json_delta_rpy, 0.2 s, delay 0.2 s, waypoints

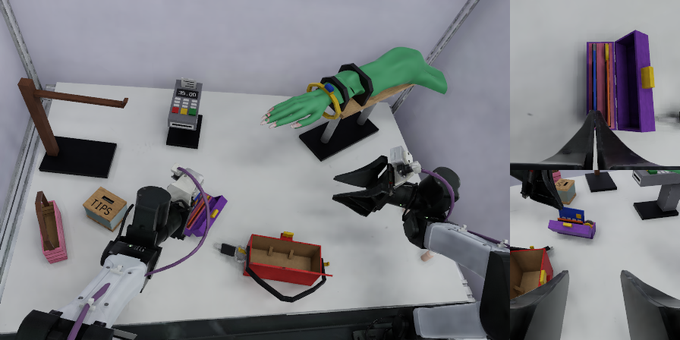R 300 -167 205, 31 95 3, 95 -31 -1, 50. L 305 173 89, 75 -48 -45, -54 -84 0, 2. Camera -118 200 859, 56 -21 -80, -11 -98 18

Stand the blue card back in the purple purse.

{"right": {"position": {"x": -1.0, "y": 0.7, "z": 0.4}, "rotation": {"roll": -0.1, "pitch": -0.4, "yaw": 0.1}}, "left": {"position": {"x": -1.6, "y": 0.6, "z": -16.6}, "rotation": {"roll": -1.2, "pitch": -1.0, "yaw": -0.1}, "grip": 0.00}}
